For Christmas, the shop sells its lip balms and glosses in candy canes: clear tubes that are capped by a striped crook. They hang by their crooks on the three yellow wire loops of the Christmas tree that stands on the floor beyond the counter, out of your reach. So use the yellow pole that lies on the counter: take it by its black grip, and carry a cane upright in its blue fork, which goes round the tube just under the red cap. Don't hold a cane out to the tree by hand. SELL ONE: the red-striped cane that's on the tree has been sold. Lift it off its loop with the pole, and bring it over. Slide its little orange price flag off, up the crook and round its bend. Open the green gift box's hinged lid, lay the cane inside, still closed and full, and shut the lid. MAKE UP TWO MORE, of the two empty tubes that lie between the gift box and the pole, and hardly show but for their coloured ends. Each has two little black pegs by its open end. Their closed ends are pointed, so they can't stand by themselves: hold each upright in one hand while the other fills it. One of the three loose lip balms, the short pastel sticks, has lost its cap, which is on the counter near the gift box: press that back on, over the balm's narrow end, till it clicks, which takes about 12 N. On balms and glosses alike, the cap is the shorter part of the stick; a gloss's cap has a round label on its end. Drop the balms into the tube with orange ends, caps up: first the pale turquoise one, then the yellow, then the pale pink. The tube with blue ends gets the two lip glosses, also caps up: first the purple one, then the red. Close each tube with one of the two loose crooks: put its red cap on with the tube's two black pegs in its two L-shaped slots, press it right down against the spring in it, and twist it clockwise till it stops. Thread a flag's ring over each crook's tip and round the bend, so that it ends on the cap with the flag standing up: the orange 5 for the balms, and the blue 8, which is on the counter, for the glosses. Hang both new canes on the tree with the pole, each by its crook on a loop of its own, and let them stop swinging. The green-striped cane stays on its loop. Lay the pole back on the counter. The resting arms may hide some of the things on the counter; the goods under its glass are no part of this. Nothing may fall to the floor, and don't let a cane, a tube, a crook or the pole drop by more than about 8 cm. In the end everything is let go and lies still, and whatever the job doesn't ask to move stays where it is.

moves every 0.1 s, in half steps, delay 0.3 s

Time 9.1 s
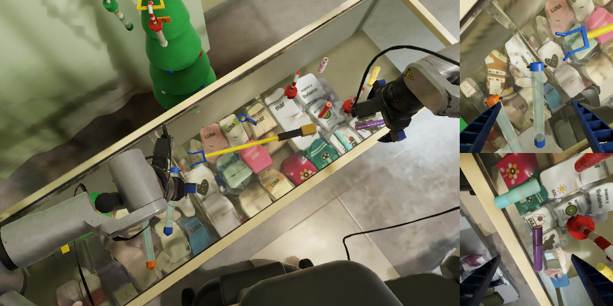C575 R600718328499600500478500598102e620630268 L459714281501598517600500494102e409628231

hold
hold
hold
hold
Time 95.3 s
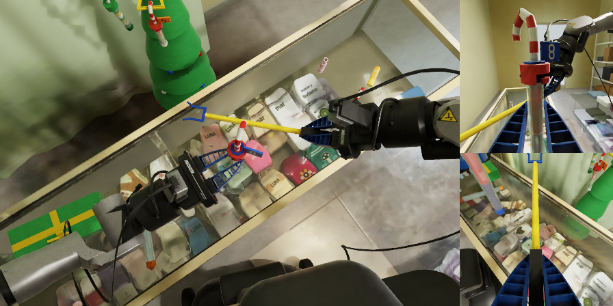C575 R541676305427567513518500598016e631606246 L503662289586482548549499413022e401640217

hold
L495500503500498500490e499500496
L481498513501490498490e496504488
L460500525499478496490e492510479
L443504532498470493490e492516468
L429512536496464492490e492518461
L416522537493458496490e491518457
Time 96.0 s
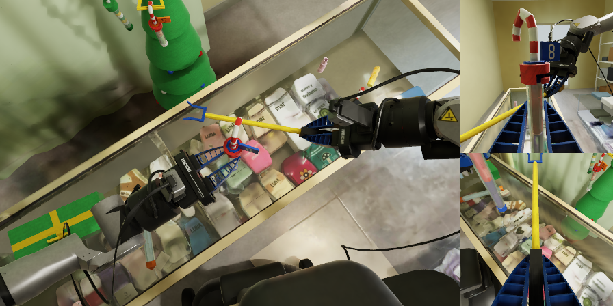C575 R541676305427567513518500598016e631606246 L499661292581480555556500417022e401641214

L407532532490456499490e490514453
L405540526487458502490e492512453
L412546517486464504490e493508458
L423544508487470506490e495506465
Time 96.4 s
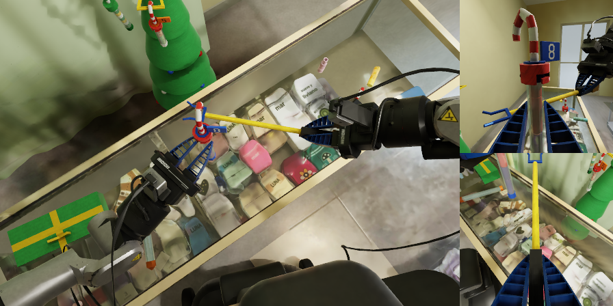C575 R541676305427567513518500598016e631606246 L482665300560481577578496438022e399644207

L442536502490476505490e497504472
L466522499493486502490e499502483
L488510498e500500494
hold
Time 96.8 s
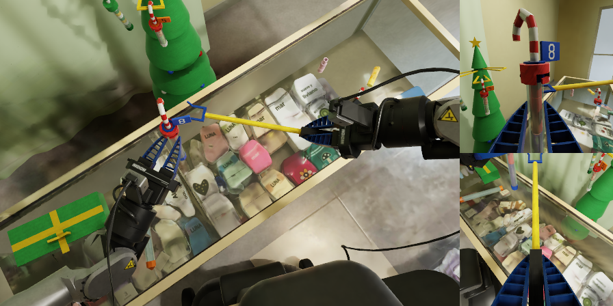C575 R541676305427567513518500598016e631606246 L465674303541491591591495458022e398646200

hold
hold
hold
L501496504503498499490e501504504
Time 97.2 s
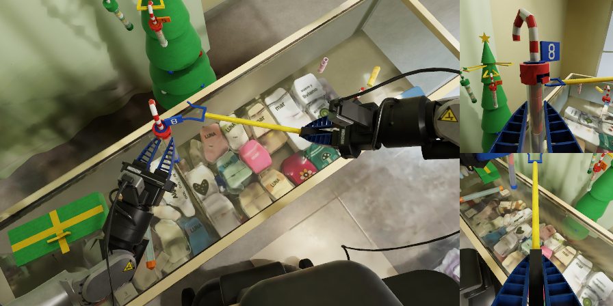C575 R541676305427567513518500598016e631606246 L464675303539492592592494460022e398647199

L496490518508490496490e506518515
L490484537513482494490e515536532
L488484549515474492490e523548545
L487490553515468492490e534556557
L491500552510464495490e543558567
L497512547504462499490e550554571
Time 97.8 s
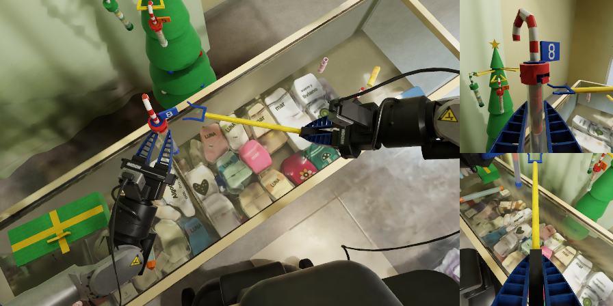C575 R541676305427567513518500598016e631606246 L461673309526483595596494473022e401653204

L506522540499464502490e556548571
L513528530496468505490e558540566
L518526521494474506490e555530556
L521522513494480506490e544520544
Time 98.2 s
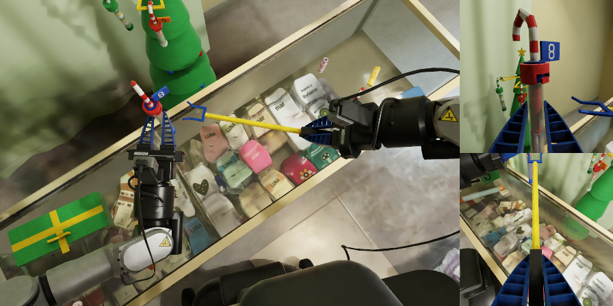C575 R541676305427567513518500598016e631606246 L459675318498479598600494501022e410663217

L515512507496488505490e529512527
L509504503e511504510
hold
hold
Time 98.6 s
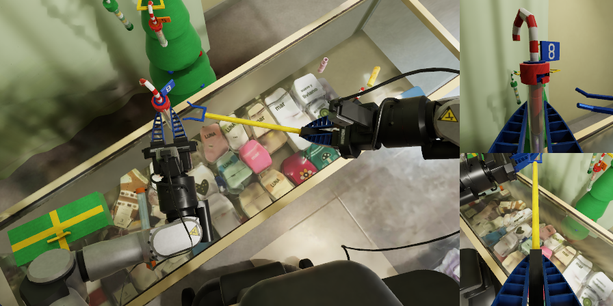C575 R541676305427567513518500598016e631606246 L462680321484483597599499516022e418668226

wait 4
R489500503
R477502505501500503490
R469498504
R470498503
